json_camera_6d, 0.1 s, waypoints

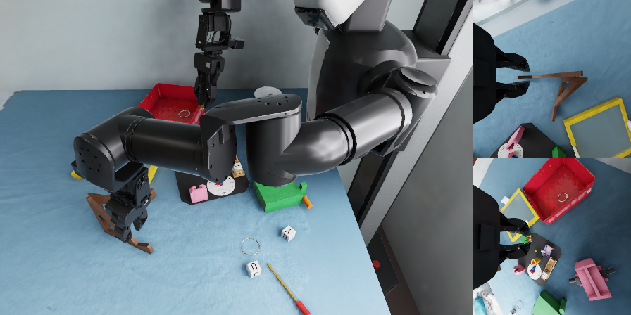R -109 -179 980, -18 82 55, 72 49 -49, 20. L -262 190 746, -19 64 74, 48 -60 64, 24. Camera 724, 0 -73 -68
{"right": {"position": [-0.109, -0.179, 0.980], "rotation": [0.667, -0.306, 0.679, 0.723, 0.487, -0.491], "gripper": 0.020}, "left": {"position": [-0.262, 0.190, 0.746], "rotation": [-0.857, -0.480, 0.190, 0.478, -0.599, 0.642], "gripper": 0.024}}

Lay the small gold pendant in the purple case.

{"right": {"position": [-0.082, -0.164, 0.967], "rotation": [0.730, -0.242, 0.640, 0.646, 0.549, -0.530], "gripper": 0.000}, "left": {"position": [-0.263, 0.190, 0.746], "rotation": [-0.858, -0.479, 0.185, 0.474, -0.603, 0.642], "gripper": 0.025}}
